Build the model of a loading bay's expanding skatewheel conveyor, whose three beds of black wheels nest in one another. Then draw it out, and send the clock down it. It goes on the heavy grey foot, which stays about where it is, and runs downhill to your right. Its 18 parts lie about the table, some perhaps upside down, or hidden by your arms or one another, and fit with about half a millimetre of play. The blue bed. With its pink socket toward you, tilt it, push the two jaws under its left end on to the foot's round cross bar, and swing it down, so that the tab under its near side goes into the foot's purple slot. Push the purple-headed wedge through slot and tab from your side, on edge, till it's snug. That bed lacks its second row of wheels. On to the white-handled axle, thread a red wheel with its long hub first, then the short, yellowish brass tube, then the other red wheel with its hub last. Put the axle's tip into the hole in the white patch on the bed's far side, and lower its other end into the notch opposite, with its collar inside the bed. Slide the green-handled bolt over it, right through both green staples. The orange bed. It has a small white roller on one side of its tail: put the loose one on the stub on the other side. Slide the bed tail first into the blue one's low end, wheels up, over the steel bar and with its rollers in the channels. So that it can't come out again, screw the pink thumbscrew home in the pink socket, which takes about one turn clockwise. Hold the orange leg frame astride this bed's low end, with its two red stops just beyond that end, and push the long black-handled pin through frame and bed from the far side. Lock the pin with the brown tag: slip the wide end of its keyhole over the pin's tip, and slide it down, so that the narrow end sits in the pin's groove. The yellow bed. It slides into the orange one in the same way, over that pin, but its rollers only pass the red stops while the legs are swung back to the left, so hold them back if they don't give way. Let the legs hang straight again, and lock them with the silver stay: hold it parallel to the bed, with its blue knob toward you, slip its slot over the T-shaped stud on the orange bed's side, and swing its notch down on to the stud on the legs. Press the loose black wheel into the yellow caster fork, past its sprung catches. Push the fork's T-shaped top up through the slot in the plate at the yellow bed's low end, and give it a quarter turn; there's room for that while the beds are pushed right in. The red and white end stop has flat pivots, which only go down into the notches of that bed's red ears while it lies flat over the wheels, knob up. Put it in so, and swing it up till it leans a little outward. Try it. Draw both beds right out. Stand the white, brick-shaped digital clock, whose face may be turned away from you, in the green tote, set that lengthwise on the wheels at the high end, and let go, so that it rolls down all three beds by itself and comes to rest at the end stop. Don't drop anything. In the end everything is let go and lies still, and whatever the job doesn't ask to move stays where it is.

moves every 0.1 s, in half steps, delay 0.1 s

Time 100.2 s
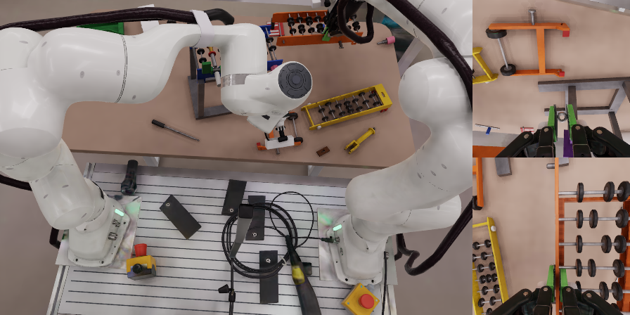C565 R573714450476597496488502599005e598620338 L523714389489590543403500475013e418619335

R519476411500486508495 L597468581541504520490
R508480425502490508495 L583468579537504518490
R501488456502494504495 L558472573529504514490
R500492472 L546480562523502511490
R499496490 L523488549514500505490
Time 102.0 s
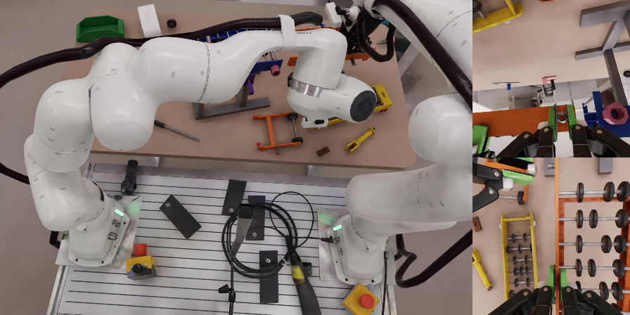C565 R577709431471596494479500598005e597616319 L547708415477564573403490479013e447637346

hold
hold
L498498506
L499496510
L499496512502502500490
L499496512
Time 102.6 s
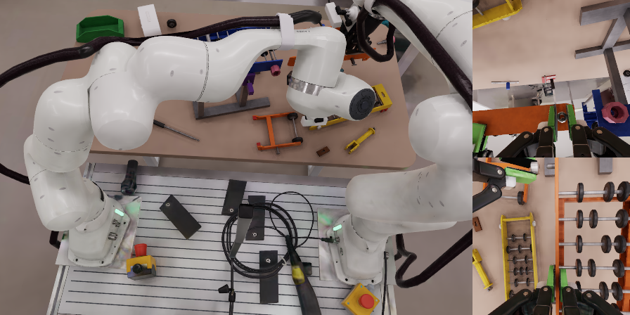C565 R577709431471596494479500598005e597616319 L546708417478564574403491478013e447637346

L498498506
hold
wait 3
L498498502
L498498504
L496500508
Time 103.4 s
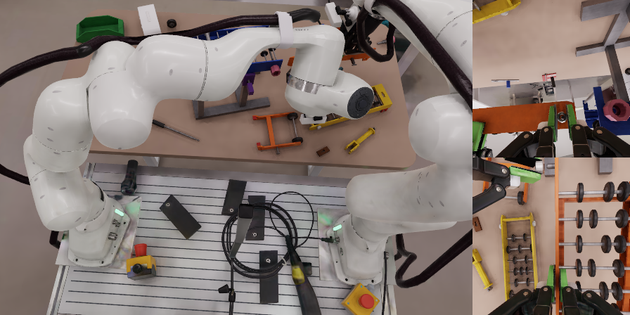C565 R577709431471596494479500598005e597616319 L546707418478563574403491479013e446637346

L497500510
L497500512
L499498510
L498500508
L498500506
